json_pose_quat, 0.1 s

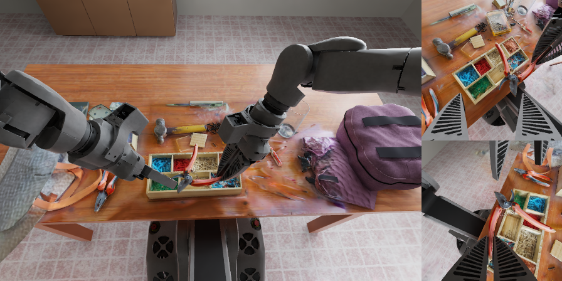R 425 -39 164, -28 39 -87, 92 38 -12, 9. L 425 140 194, 13 -32 -94, -59 -79 18, 119. Camera 188 22 742, 52 -5 -85, -4 -100 3
{"right": {"position": [0.425, -0.039, 0.164], "rotation": [0.235, -0.548, -0.798, -0.086], "gripper": 0.009}, "left": {"position": [0.425, 0.140, 0.194], "rotation": [0.133, 0.939, -0.296, 0.112], "gripper": 0.119}}

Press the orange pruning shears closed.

{"right": {"gripper": 0.000}, "left": {"position": [0.431, 0.110, 0.201], "rotation": [0.152, 0.926, -0.326, 0.119], "gripper": 0.120}}
